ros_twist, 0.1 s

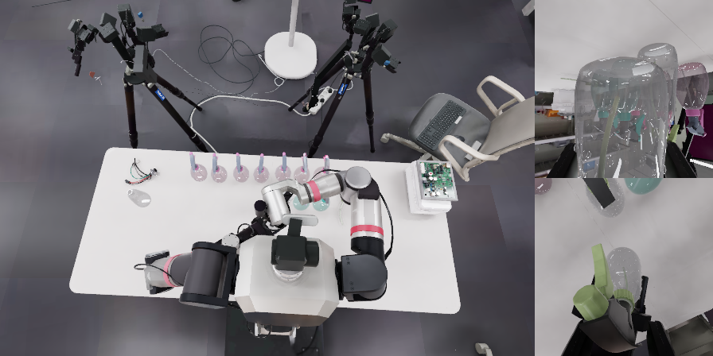R 205 38 282, 0 0 -100, -56 -83 0, 42. L 203 41 157, 56 -65 -51, 76 65 0, 65. Camera -6 52 1386, 32 2 -95, 5 -100 0

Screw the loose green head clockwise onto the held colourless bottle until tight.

right_twist: {linear: {x: -0.004, y: 0.002, z: 0.038}, angular: {x: 0.00, y: 0.00, z: 0.00}}
right_gripper: {position: 0.042}
left_twist: {linear: {x: 0.000, y: 0.000, z: 0.000}, angular: {x: 0.00, y: 0.00, z: 0.00}}
left_gripper: {position: 0.026}
